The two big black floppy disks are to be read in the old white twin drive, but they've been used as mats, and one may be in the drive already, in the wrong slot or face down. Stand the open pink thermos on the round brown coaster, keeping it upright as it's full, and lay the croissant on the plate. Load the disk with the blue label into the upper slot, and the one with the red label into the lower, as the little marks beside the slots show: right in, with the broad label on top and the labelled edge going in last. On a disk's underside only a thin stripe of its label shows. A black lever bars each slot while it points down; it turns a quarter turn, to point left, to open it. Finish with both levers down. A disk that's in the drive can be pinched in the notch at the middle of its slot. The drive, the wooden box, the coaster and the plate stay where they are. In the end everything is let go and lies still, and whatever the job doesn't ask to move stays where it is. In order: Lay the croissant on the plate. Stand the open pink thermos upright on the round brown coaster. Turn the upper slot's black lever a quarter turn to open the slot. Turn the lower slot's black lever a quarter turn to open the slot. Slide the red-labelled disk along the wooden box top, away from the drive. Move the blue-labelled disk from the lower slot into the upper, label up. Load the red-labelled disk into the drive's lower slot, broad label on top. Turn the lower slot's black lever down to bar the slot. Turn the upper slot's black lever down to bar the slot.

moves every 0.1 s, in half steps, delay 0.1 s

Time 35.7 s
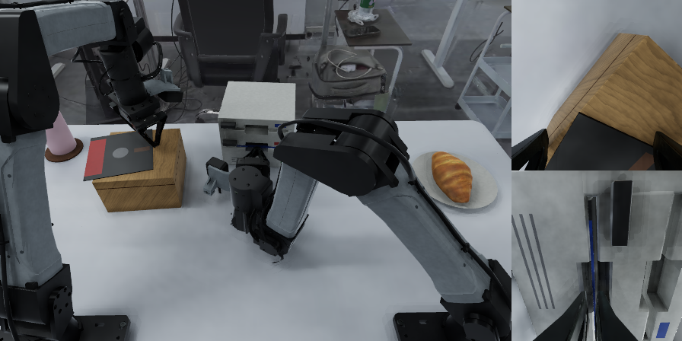C546 R501627390509501600500400501010 L440617391502600500568498427080

L486506503
L486504503500500506500
R500498506 L499488504500500506500
R501496510 L510470507
R501496516 L514444486501486504484
R498494518 L523418464504474499484
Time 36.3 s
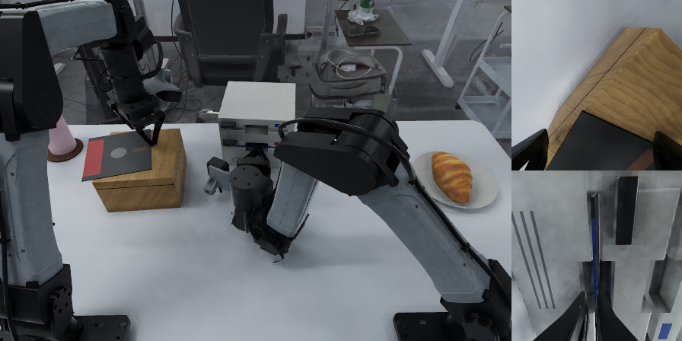C546 R502627391510501599499400501010 L438616391498600496570499428072

R495494521 L533424427507454496467
R495496521 L540426406516440493474
R495498521 L540436383516430493464
R495500518 L538452380513424493475
